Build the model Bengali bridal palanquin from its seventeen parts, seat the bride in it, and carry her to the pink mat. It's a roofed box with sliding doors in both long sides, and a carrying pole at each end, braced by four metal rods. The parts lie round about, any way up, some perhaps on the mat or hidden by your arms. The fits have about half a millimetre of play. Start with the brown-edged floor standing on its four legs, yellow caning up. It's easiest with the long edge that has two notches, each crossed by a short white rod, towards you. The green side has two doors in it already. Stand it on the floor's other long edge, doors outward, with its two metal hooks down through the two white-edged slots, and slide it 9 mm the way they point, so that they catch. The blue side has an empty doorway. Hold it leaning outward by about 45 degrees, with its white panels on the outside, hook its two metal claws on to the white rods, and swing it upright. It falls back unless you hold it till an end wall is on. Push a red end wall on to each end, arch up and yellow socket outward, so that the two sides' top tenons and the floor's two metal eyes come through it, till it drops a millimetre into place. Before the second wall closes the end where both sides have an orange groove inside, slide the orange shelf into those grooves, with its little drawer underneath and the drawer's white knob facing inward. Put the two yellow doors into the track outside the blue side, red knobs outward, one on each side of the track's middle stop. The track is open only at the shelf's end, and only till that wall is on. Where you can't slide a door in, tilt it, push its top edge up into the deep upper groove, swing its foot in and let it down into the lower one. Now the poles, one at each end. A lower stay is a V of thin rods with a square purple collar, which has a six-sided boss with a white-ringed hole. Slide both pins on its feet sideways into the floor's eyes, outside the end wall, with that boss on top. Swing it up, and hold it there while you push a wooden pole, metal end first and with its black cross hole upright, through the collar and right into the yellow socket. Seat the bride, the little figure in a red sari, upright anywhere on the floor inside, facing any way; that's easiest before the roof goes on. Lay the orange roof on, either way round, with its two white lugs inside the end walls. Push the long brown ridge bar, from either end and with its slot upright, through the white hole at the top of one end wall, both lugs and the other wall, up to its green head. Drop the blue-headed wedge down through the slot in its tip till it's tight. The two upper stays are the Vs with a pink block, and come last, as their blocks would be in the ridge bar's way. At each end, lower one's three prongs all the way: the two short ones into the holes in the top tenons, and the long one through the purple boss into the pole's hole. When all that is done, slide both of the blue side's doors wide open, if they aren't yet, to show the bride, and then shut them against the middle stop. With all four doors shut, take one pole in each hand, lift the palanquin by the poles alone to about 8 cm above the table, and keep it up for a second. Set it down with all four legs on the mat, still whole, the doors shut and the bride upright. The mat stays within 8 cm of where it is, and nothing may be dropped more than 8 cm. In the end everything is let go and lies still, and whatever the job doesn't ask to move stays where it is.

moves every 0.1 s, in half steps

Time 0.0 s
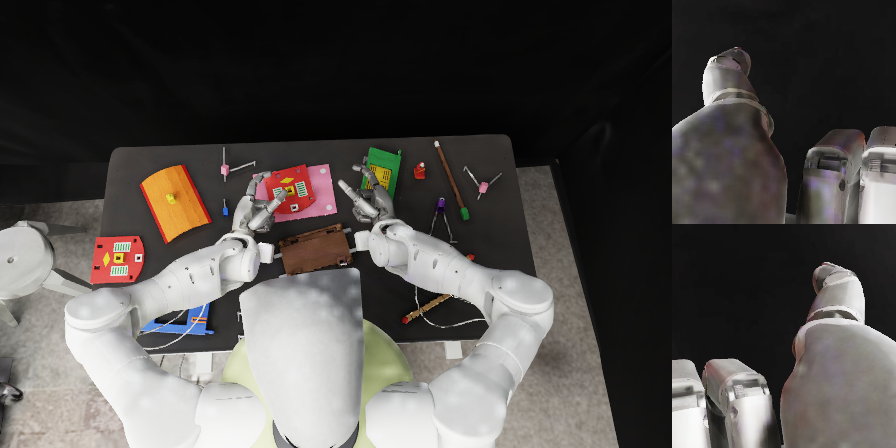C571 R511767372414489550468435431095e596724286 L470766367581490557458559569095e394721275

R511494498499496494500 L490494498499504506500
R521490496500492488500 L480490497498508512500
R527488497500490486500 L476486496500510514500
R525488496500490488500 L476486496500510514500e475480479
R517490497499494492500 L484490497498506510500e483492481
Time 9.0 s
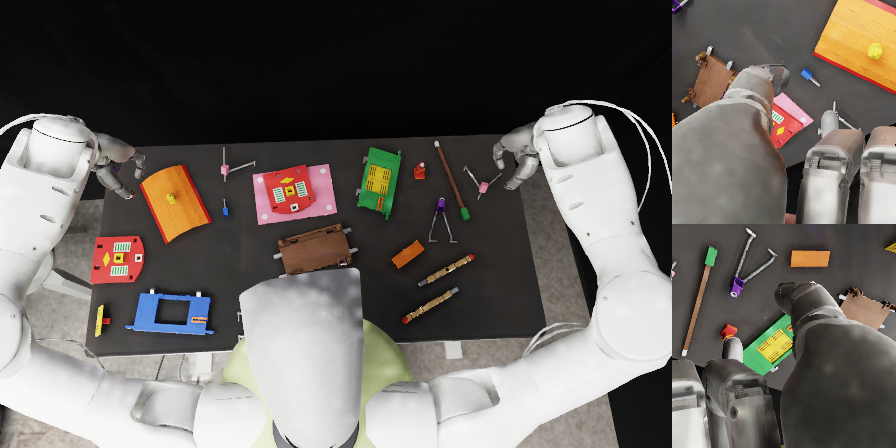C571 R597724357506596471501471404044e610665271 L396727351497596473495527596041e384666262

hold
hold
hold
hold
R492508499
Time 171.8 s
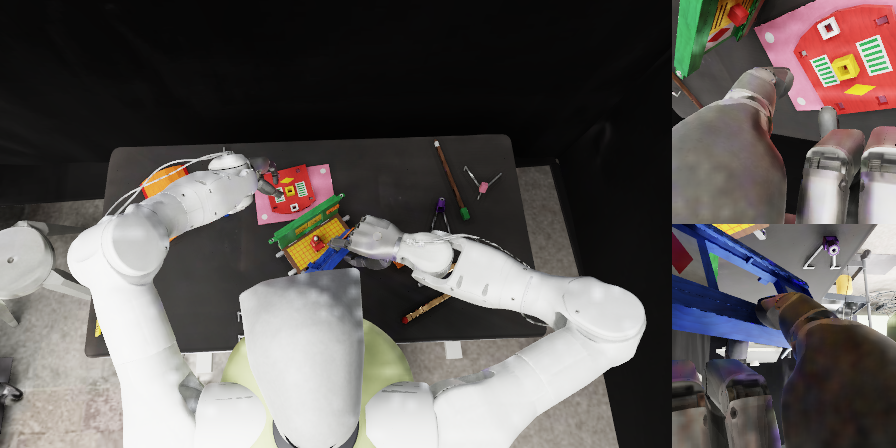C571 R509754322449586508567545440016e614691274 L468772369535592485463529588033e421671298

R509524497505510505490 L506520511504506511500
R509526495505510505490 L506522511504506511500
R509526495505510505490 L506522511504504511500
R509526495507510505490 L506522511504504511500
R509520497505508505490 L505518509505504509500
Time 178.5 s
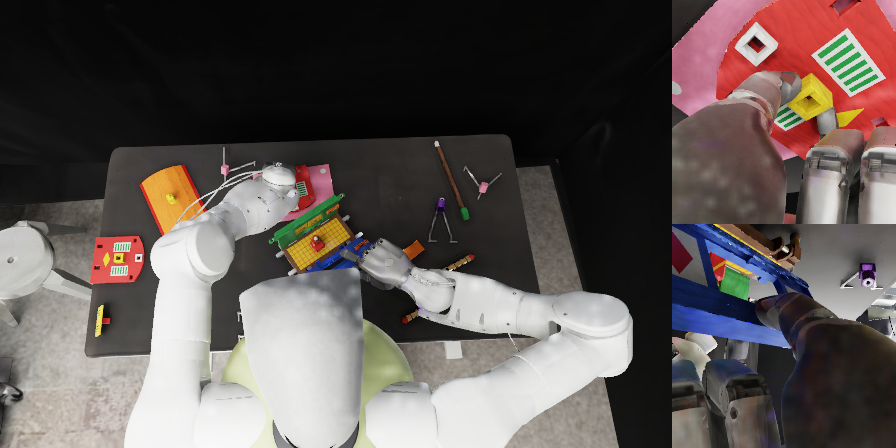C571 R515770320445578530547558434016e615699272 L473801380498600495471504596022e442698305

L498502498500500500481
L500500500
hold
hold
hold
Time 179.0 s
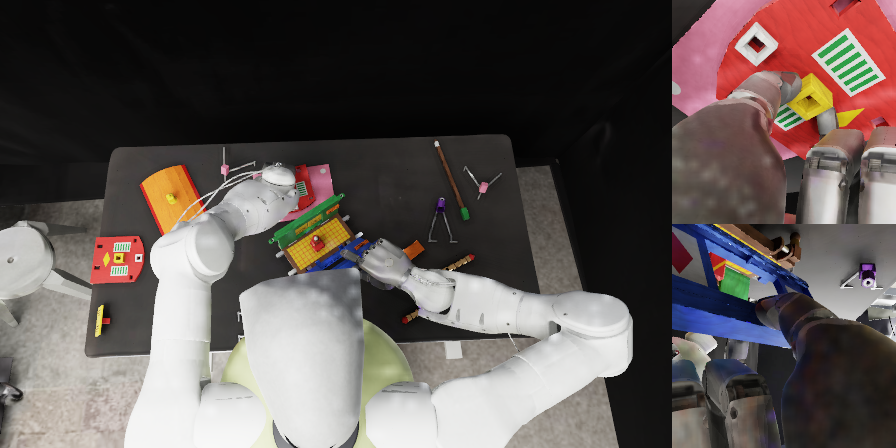C571 R515770320445578530547558434016e615699272 L473801380498600495471504596022e441698305

hold
L500488500
L500476500
L499468504
L499468504
L500480502
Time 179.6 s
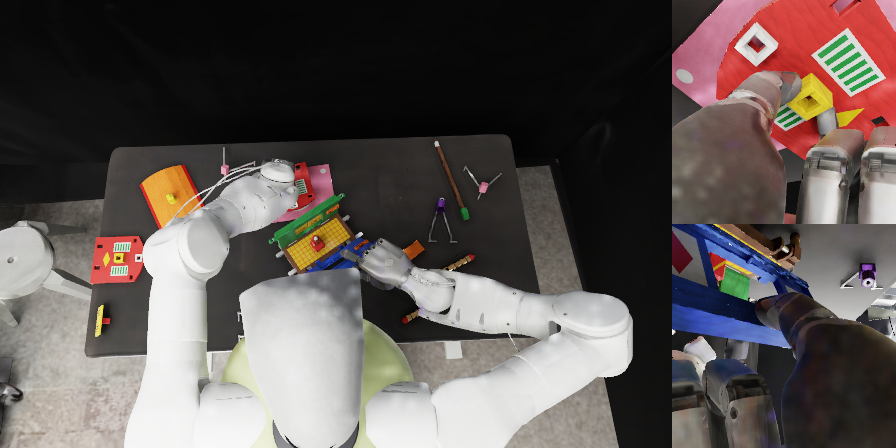C571 R515770320445578530547558434016e615699272 L473796380497600494472505596022e440693305

L500480502
L502472502
L499468504
L499470504
L499468504
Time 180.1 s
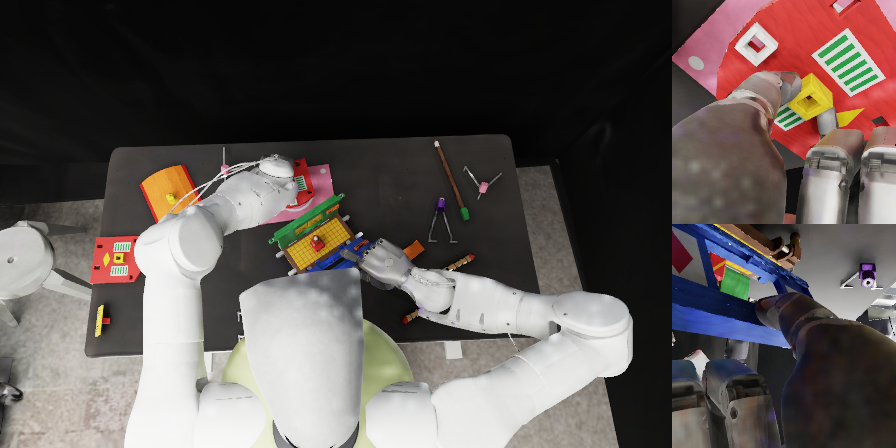C571 R515770320445578530547558434016e615699272 L473789380497600494472505596022e438688304

L502468502
L499470504
L500472502
L498470500500498498490
L498468500
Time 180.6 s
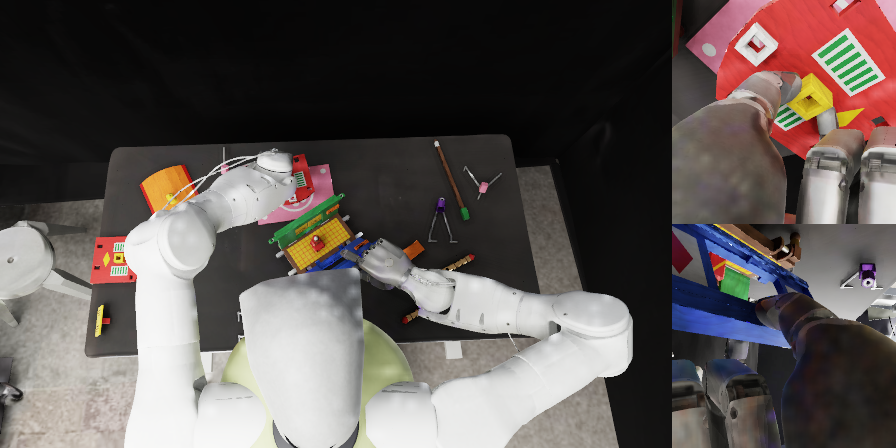C571 R515770320445578530547558434016e615699272 L473783379498600494471505596022e436683304

L498468502500500498490e503470496
L498470502498500498490e505470495
L500468502
L498470500500498498490
L498474500
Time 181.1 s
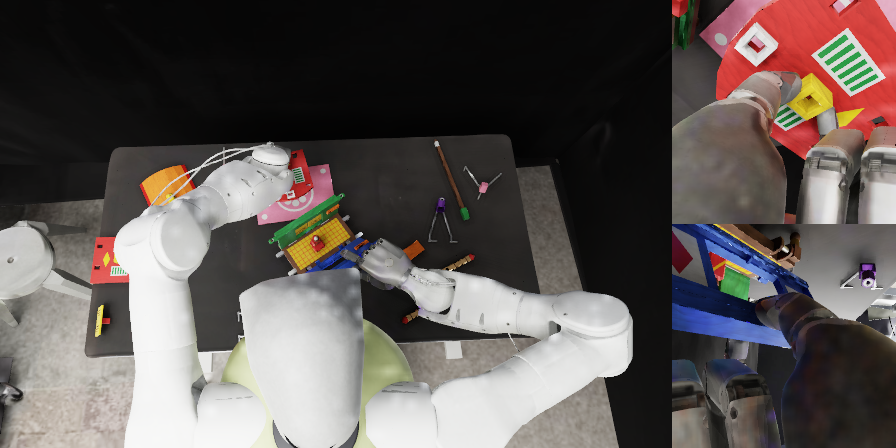C571 R515770320445578530547558434016e615699272 L472775379500600493471507595022e435676302

L495478495497498493490
L492478488492496488490
L488476488492494486490
L488476488494496487490e488474490
L490480488494496489490e494474491
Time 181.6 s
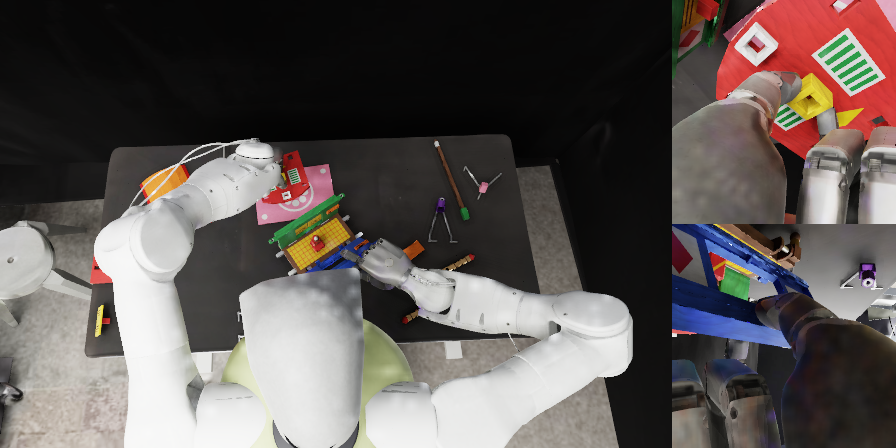C571 R515770320445578530547558434016e615699272 L470770375510598486468516593022e430671300

L490482488492496488490
L487486483490494486490
L485486481491494484490
L489486484492494486490
L486488485490494486490
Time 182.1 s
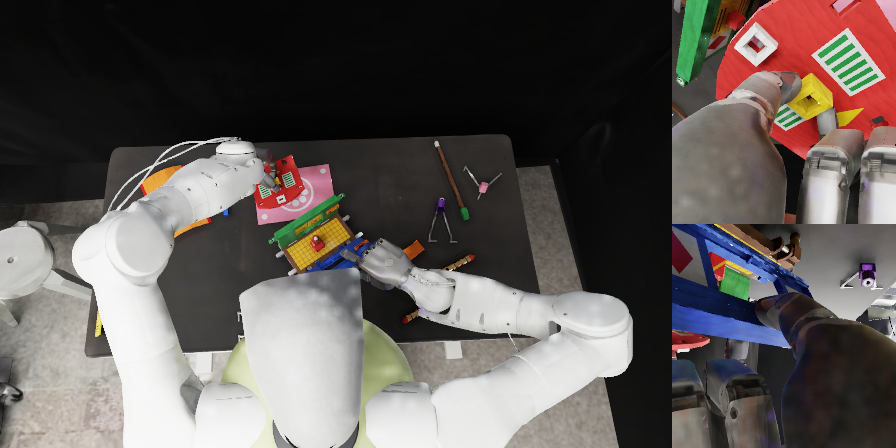C571 R515770320445578530547558434016e615699272 L467767370522595479467528590022e424669298

L485490483489494484490
L485492481489494484490
L490492486492494488490
L488492486492494486490
L485494481491494484490
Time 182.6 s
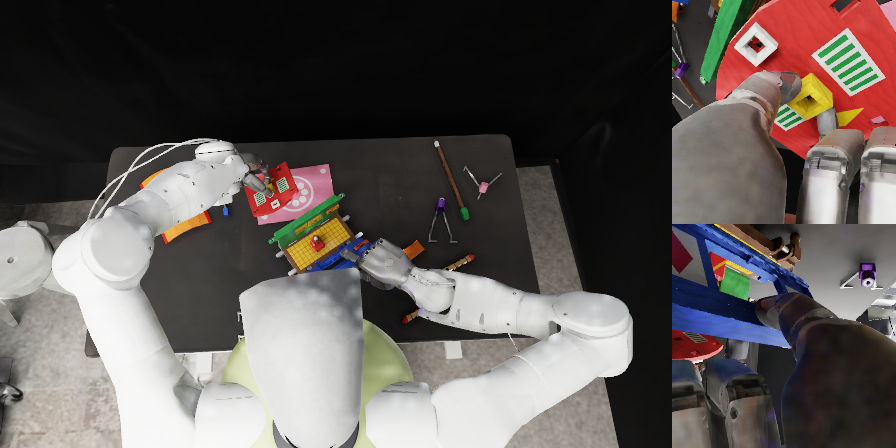C571 R515770320445578530547558434016e615699272 L463765365537588470467542584022e416669295

L483494479489494484490
L488494486492496488490
L488496488492494486490
L487496481491492484490
L483496479489492484490
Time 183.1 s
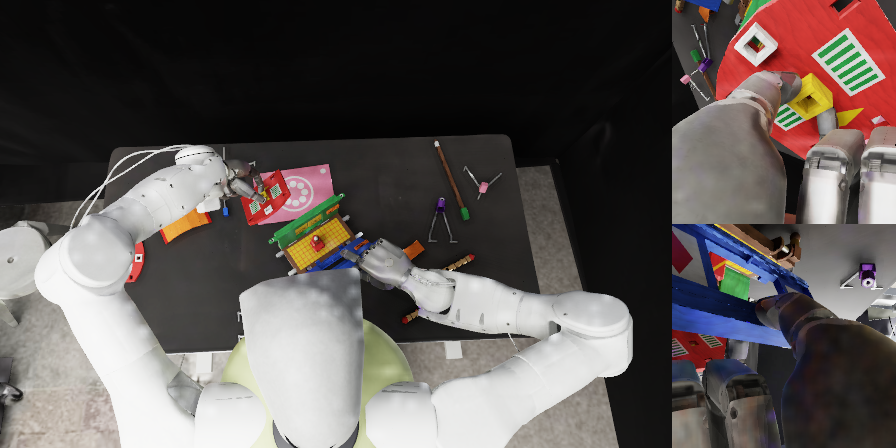C571 R515770320445578530547558434016e615699272 L460764359551579465469555578022e409671292

L488496486492496488490
L488498486492496486490
L485498481489494484490
L481498478489492484490
L488498486492494488490
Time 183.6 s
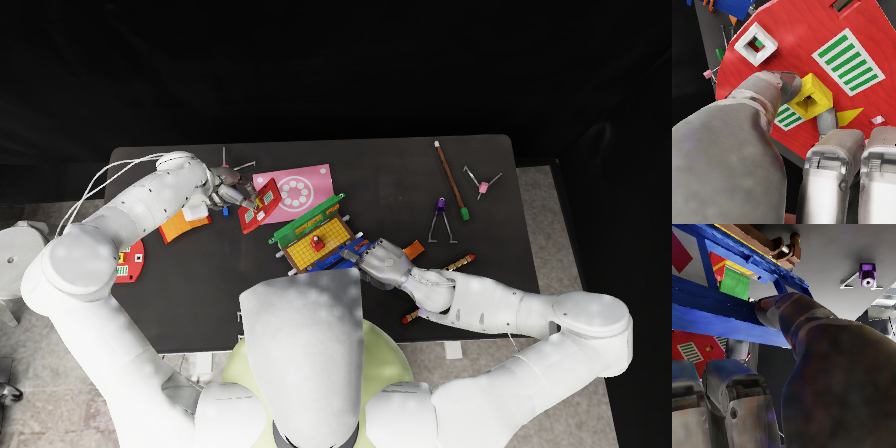C571 R515770320445578530547558434016e615699272 L456764354562568460473566570022e403673289

L488498486492496488490
L487498481491494484490
L483500479489492482490
L488500486492494486490
L488500486492494488490
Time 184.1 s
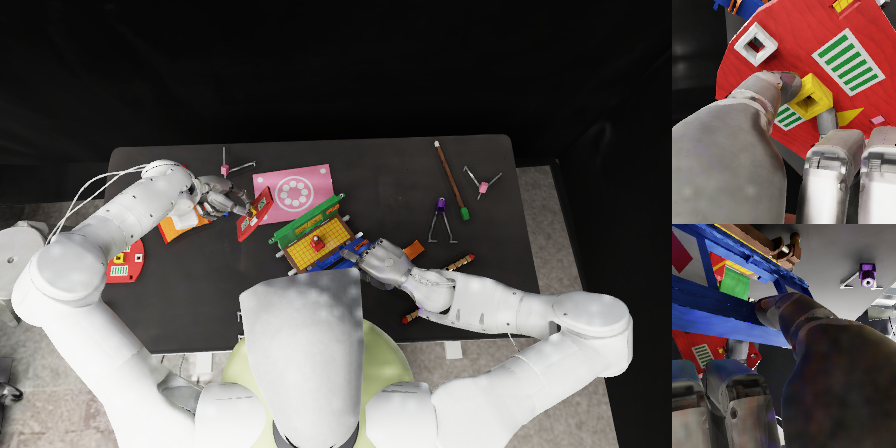C571 R515770320445578530547558434016e615699272 L453764349572555458479575563022e399676286

L485498481488494486490
L483500479489494484490
L488500486492494486490
L488500486492494486490
L487500481491492484490
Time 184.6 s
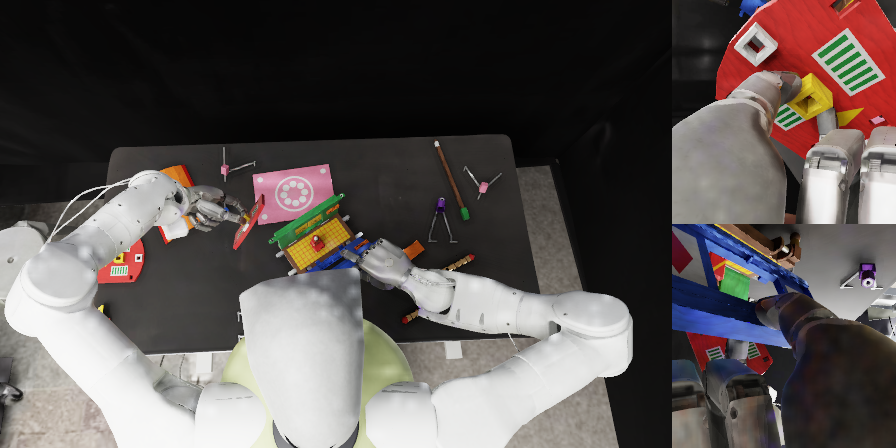C571 R515770320445578530547558434016e615699272 L450764344581541458487583554022e394679283

L483500479489492484490
L488500486492496488490
L490500486492494488490
L489500480489490484490
L486502477487490483490
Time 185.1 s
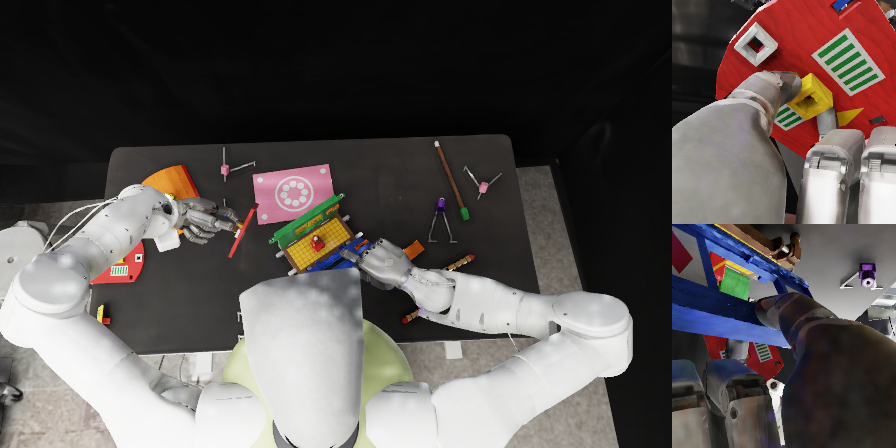C571 R515770320445578530547558434016e615699272 L447764338588525460495589545022e391682280

L490502486492494490490
L492502486494492489490
L489500480491490484490
L486502475487490483490
L490504476487488483490
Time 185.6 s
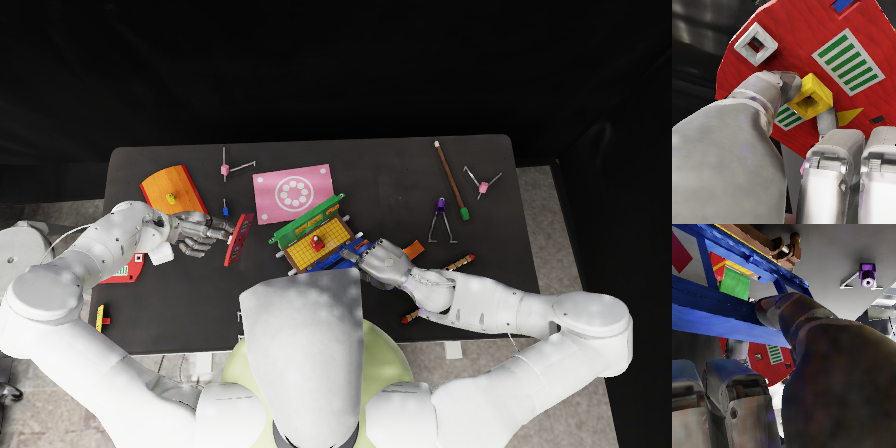C571 R515770320445578530547558434016e615699272 L444764334593511465503593537022e388685277

L492506476487486483490
L492504478487486483490
L492506476487484483490
L494508475486484485490
L496506479488486488490
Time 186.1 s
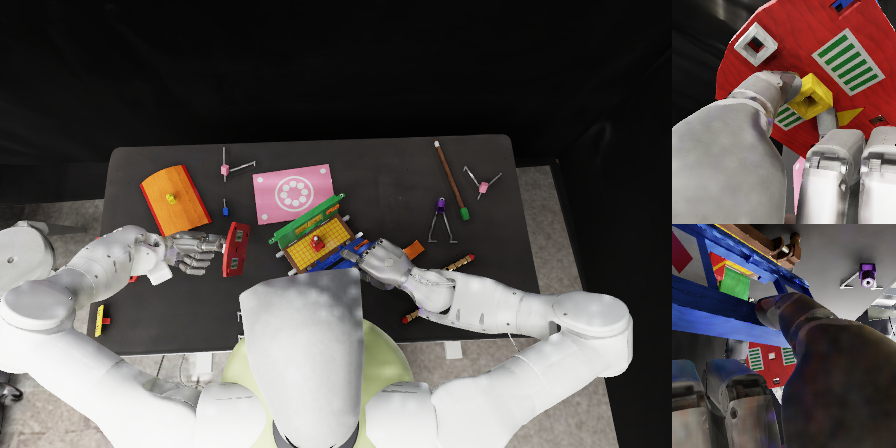C571 R515770320445578530547558434016e615699272 L442766326597491479514596525022e383689271

L500508480490482488490
L504512478488478488490
L503510482487482492490
L507510485489482494490
L511514486489480494490
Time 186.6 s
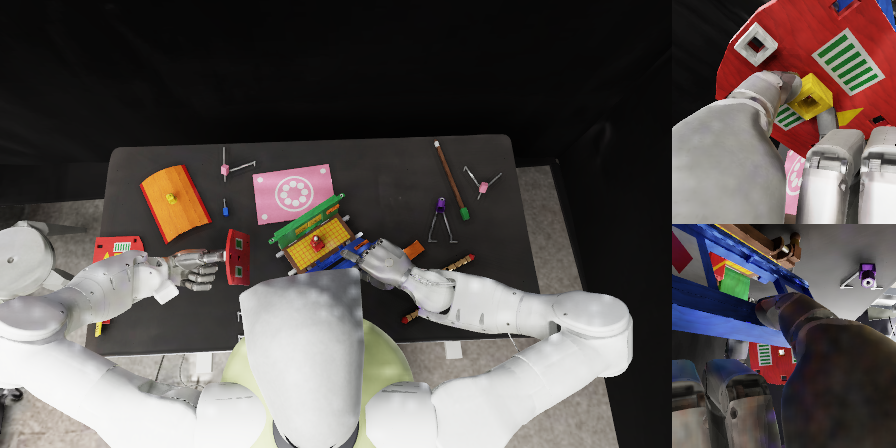C571 R515770320445578530547558434016e615699272 L444769321598481498519597517022e380690266

L511514486491480496490
R500504498 L516514489492480501490
R500508498 L519514493491480503490
R502508498502500502490 L521514496491480503490
R502506498 L515510497496486501490
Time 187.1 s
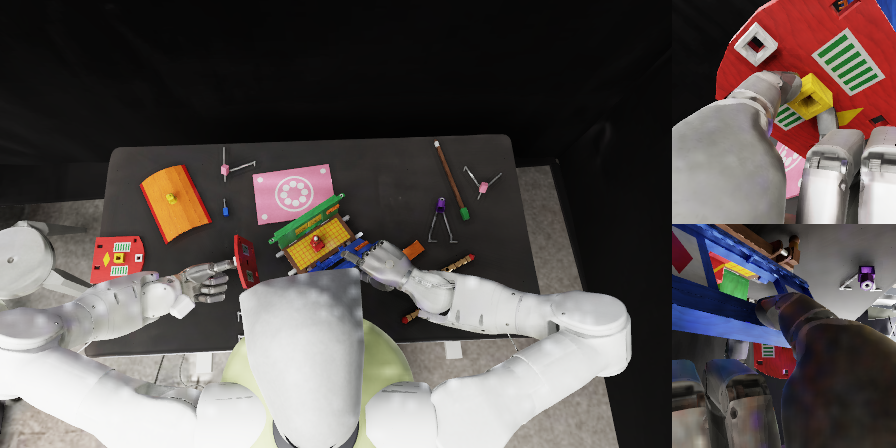C571 R515771320444578530547559434016e615700272 L448772319597482516516598512022e378691262

R500506498 L515510497495486503490
R500508500 L521514498493482505490
R502508500 L521512496495484505490
R500506498 L519512495495486505490
R500506498 L516512499495486505490
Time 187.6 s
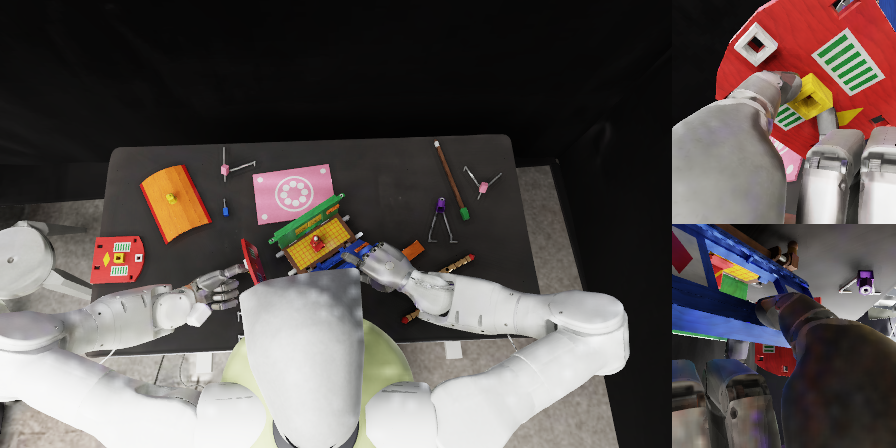C571 R515773319444577530547559434016e615701273 L454776318594487531511599509022e378692261

R500506498 L516510499495486503490
R502506500 L516508499495488503490
R502504500 L514508499495490503490
R500504498 L513508498497490504490
R500504498502500502490 L511508498497492504490
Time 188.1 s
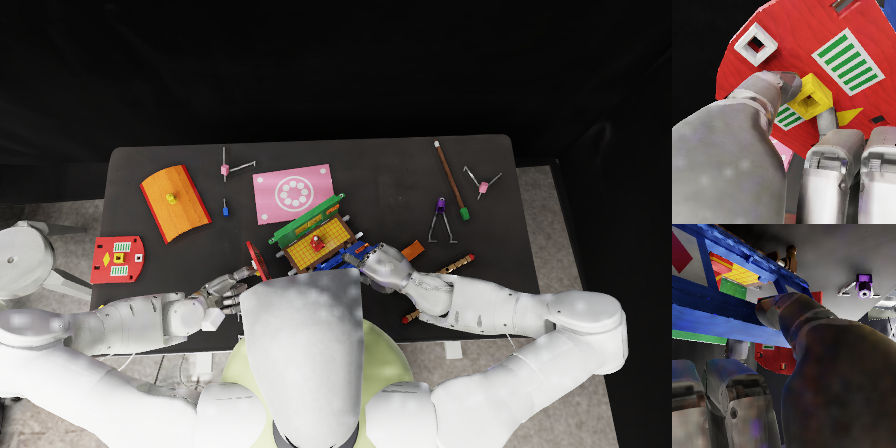C571 R516775319444577530547559434016e614701273 L457778317591491541507600506022e379693263

L508504499498494502490
L508504501500494502490
L508504499500494502490
L506504499498494502490e498508498
L506504501
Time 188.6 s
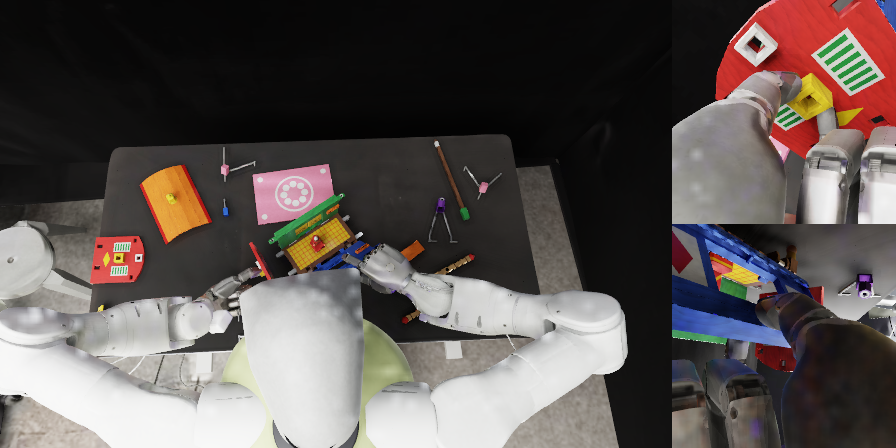C571 R516775319444577531546560434016e614702273 L460779317588493546506600504022e379695264

L506504499498496502490
L506504499498496502490
L504504501500496502490
L506504501500494502490
L506504501
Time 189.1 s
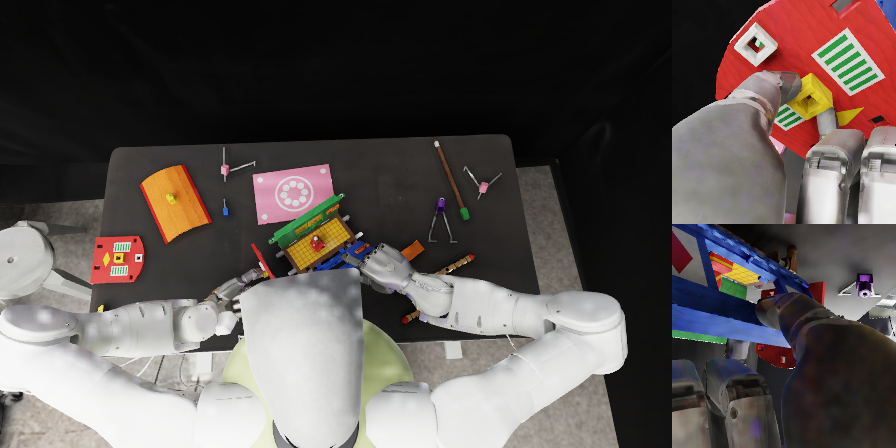C571 R516775319444577531546560434016e614702273 L461781316586495550505600503022e380696265

L506504499498496502490
L506502501497496504490e497508493
L506502501500496502490e497510491
L504504499500494502490
L504504499
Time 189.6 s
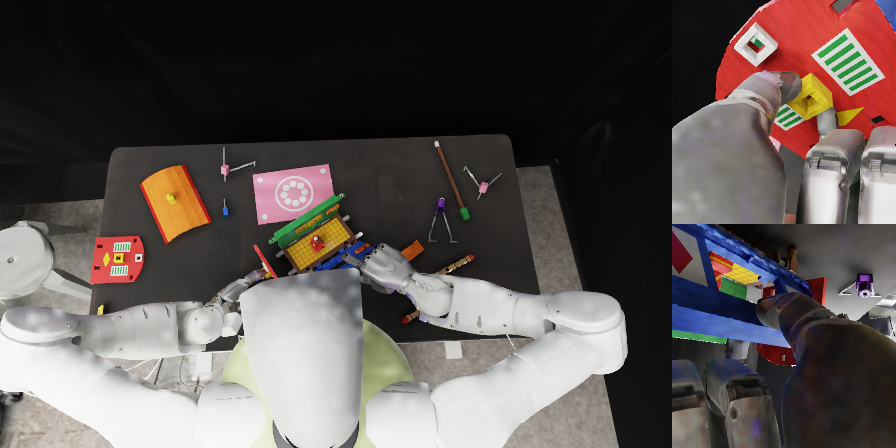C571 R516775319444577531546560434016e614702273 L463782316584497554503600501022e380697264

hold
hold
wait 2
R500504502
R497506504
R497506504
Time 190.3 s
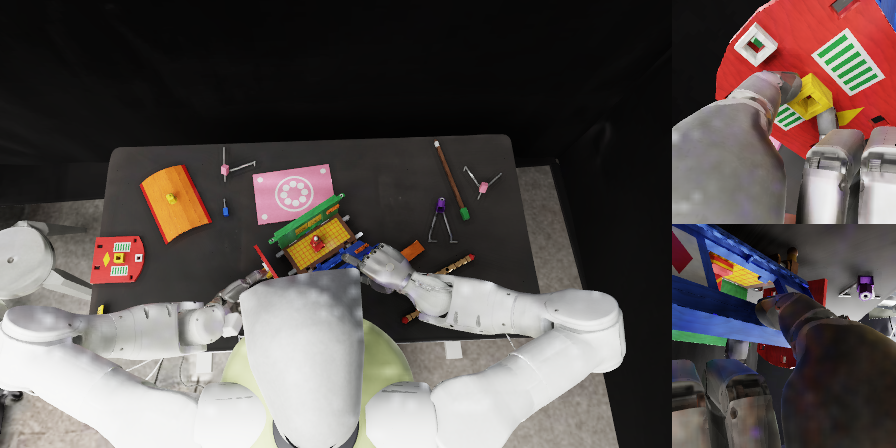C571 R516776319444577531546560434016e614702274 L463782316584497554503600501022e380698265

R500504502
R500506502
R497506504
R497506504
hold
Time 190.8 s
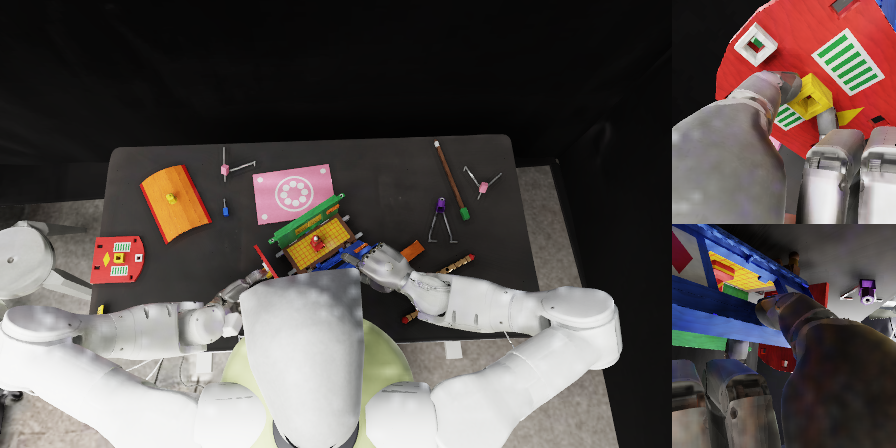C571 R515777320444577531546560434016e613703275 L463782316584497554503600501022e380698265

R498502502
R497504504e501512496
R497506504e501514496
R500504502
hold
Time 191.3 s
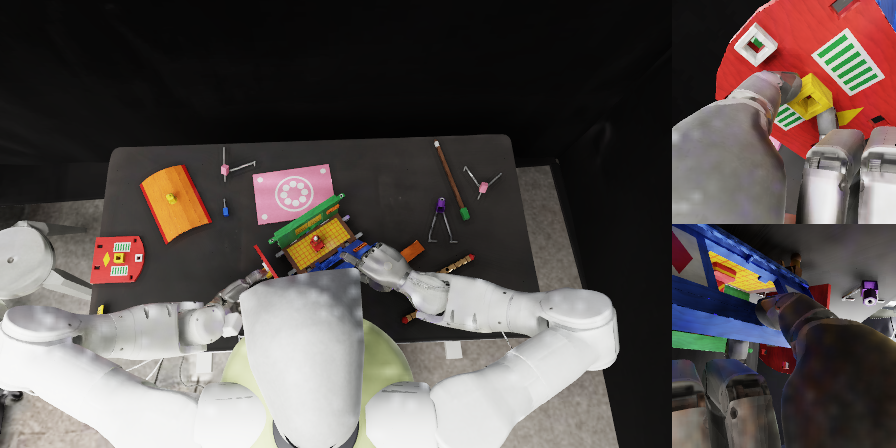C571 R515778321443577531546560435016e613705275 L463782316584497554503600501022e380698265

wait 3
R502502498
R503504494
R503504494
R503506494
R505506495
R500500500
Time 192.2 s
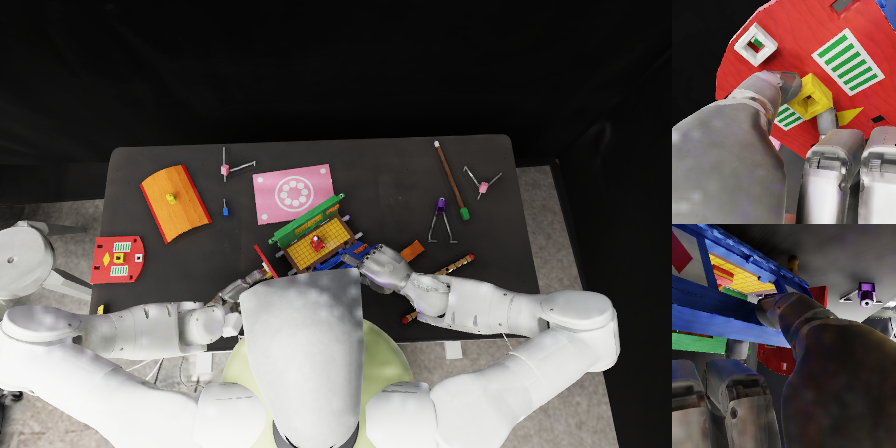C571 R515779320443576531546560435016e613705274 L463782316584497554503600501022e380698265

R500500500
hold
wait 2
R502502498
R505504497502500502490
R503504496
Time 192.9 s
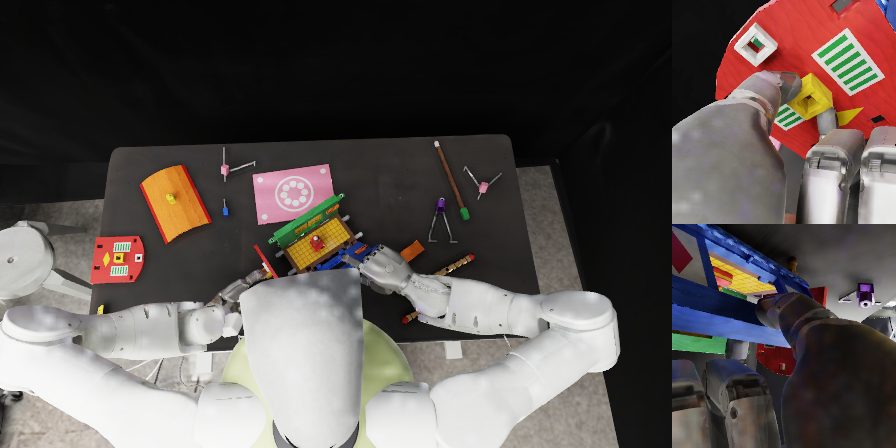C571 R516779319443576531545561435016e613705274 L463782316584497554503600501022e380698265

hold
hold
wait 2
R500498502496500497490
R497496504495500495490
R497496504495500495490
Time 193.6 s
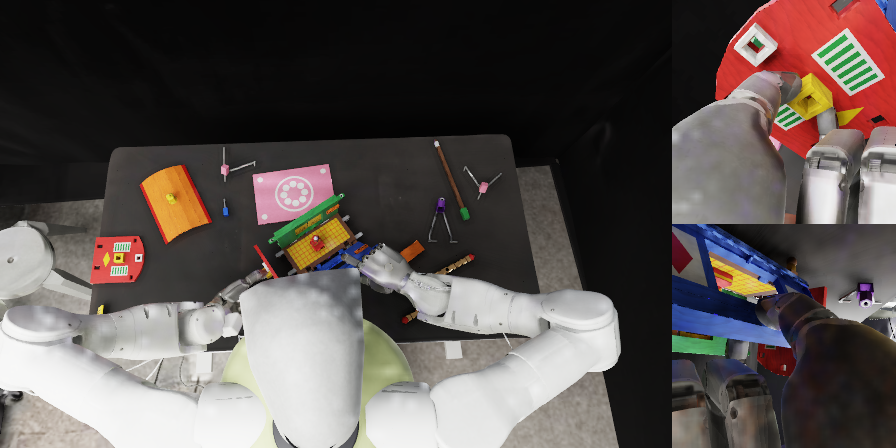C571 R515779320444578529546558433016e613704274 L463782316584497554503600501022e380698265

R497496504494500497490
R497496504492500497490
R497496504493500495490
R495496503493500495490
R495496503495500495490
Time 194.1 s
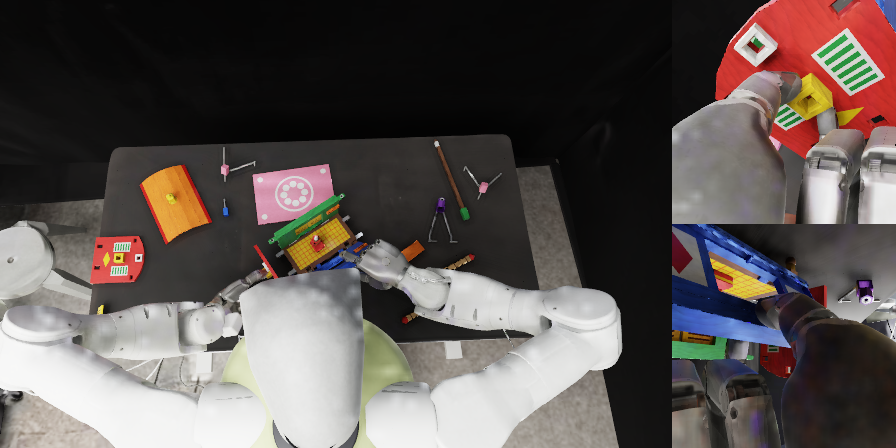C571 R515778321447581525548552430016e613703275 L463782316584497554503600501022e380698265

R497496504495500495490
R497496506492500497490
R495496505492500497490
R495498503495498495490
R497498504495498495490
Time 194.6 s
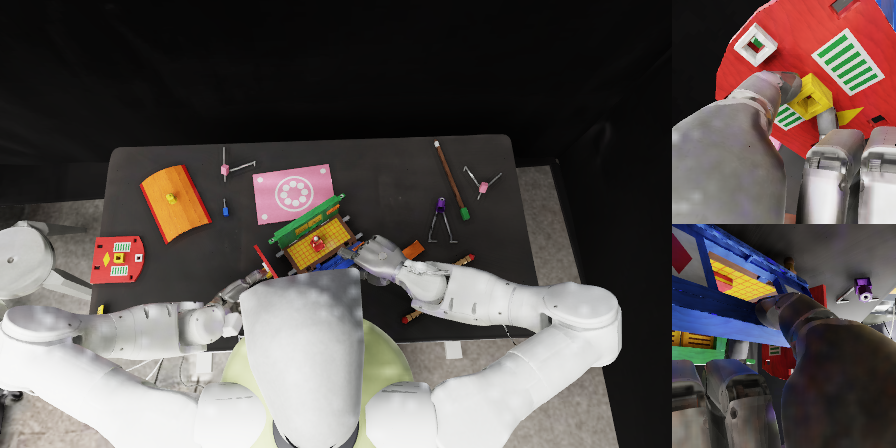C571 R514777322450585520551546427016e613701276 L463782316584497554503600501022e380698265

R497496506495500495490
R497496506493500495490
R497498506495500495490
R497498506495500495490
R497498506493500495490
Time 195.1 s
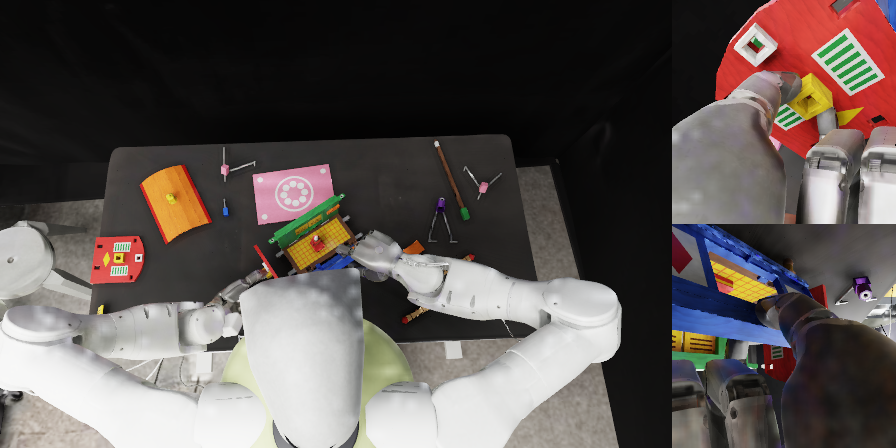C571 R513776323454588515552540425016e612700277 L463782316584497554503600501022e380698265

R497498506493500495490
R497498504
R497498504494500497490
R497498506493500495490
R497498506493500495490
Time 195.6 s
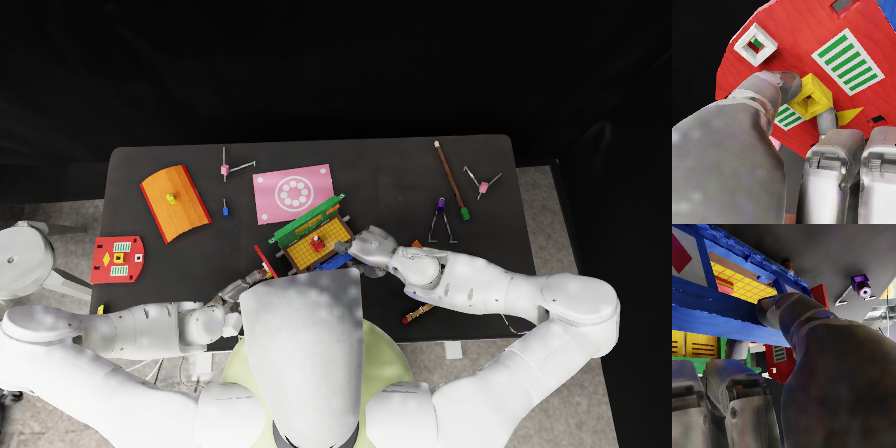C571 R512775324458590509554533423016e611699279 L463782316584497554503600501022e380698265

R497498506495500495490
R497498506495500495490
R497498506495500495490
R497498506493500495490
R497498506494500497490
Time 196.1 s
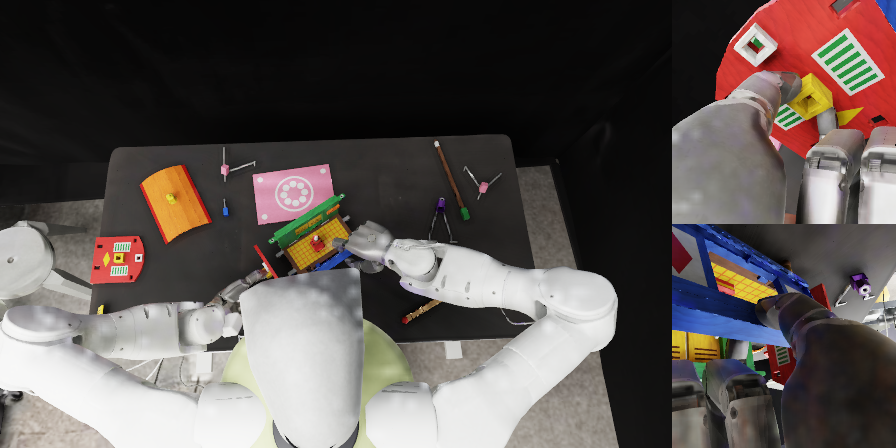C571 R511775326461592504555527421016e609697281 L463782316584497554503600501022e380698265

R497498506494500497490
R497498506493500495490
R495498505493500495490
R497498506495500495490
R497498506495500495490
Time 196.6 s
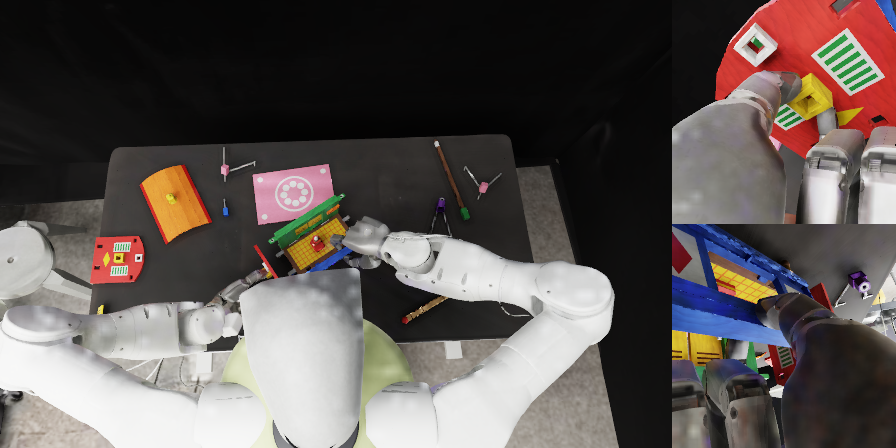C571 R510774327465594499556520419016e608696284 L463782316584497554503600501022e380698265

R497500506495500495490
R497500506493500495490
R497498504494500497490
R497498504494500497490
R495500505493500495490
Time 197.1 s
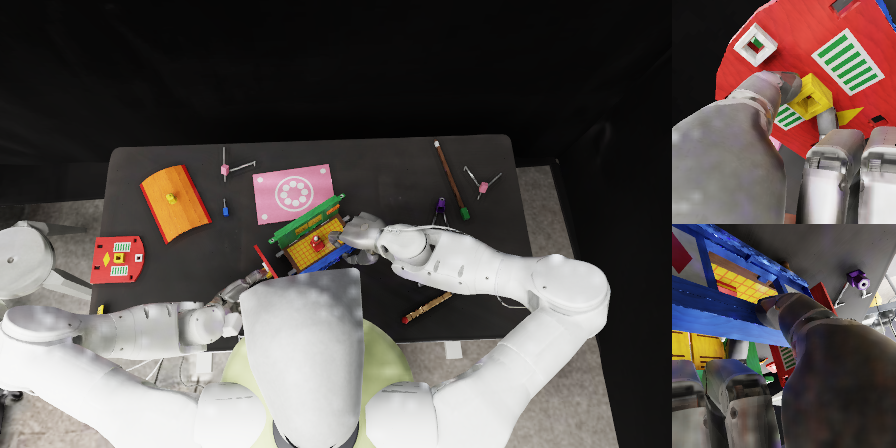C571 R509774328468595494556513418016e606695286 L463782316584497554503600501022e380698265

R495500505493498495490
R497500506495498495490
R497500506495500495490
R497500506495500495490
R497500506493500495490
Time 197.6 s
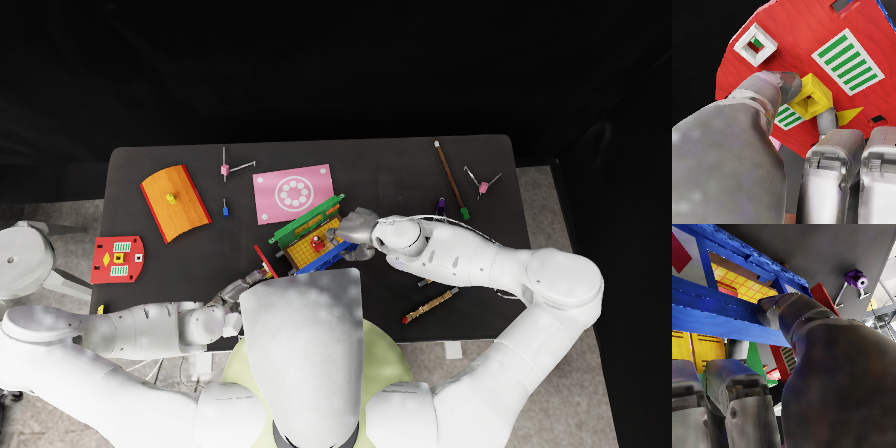C571 R508773330472595488557506418016e603695288 L463782316584497554503600501022e380698265

R497500504495500495490
hold
hold
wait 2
L504500503
L507500505
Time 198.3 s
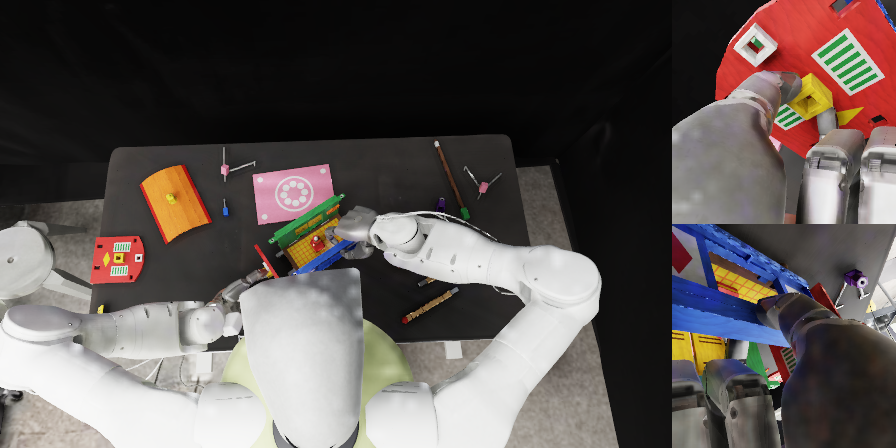C571 R508773330474596487557504418016e602694289 L464782317584497554503600501022e380698265

L507500505498500502490
L507500505
L507500505
L505500505e497508493
L504500503e495510491
